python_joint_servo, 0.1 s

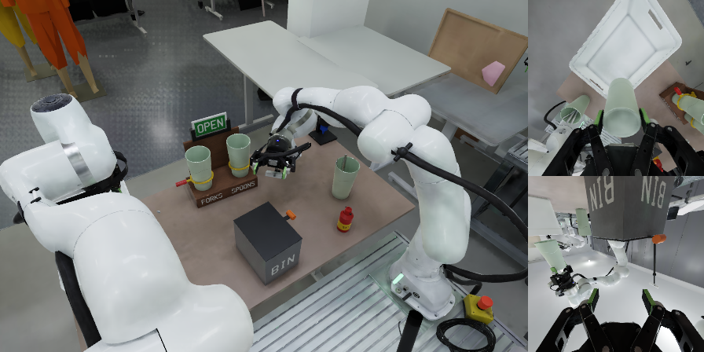R joints 30 30 -24 -101 78 52 46, 415 -66 247, -70 71 12, -71 -70 1, 83. L joints 20 -20 -20 -118 -7 105 -43, 483 383 307, 10 -1 -100, 74 -66 8, 69. Camera -182 337 982, 59 -38 -72, -54 -84 1
right.servo_j([0.523, 0.525, -0.415, -1.769, 1.363, 0.913, 0.809])
right.gripper.move(0.083)
left.servo_j([0.354, -0.355, -0.342, -2.056, -0.127, 1.826, -0.758])
left.gripper.move(0.069)

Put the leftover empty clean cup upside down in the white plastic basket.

left.servo_j([0.367, -0.326, -0.303, -2.062, -0.110, 1.847, -0.676])
left.gripper.move(0.029)
